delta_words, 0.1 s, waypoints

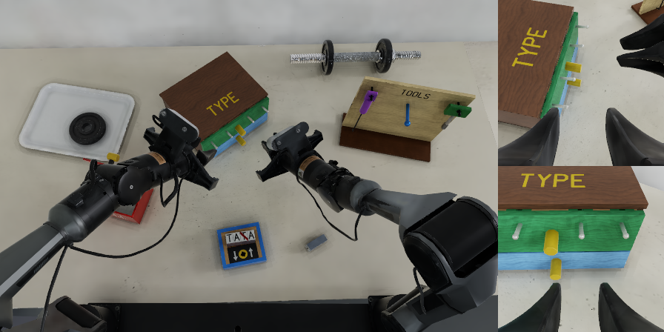R 56 755 372, -50 53 69, 80 -1 59, 28. L -88 663 312, 47 67 57, 77 0 -64, 36. Camera 865, 0 92 38, 100 -1 0

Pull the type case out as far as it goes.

R left 31 down 3 away 7 ccw 2 open 1 L right 0 tipaway 0 close 1
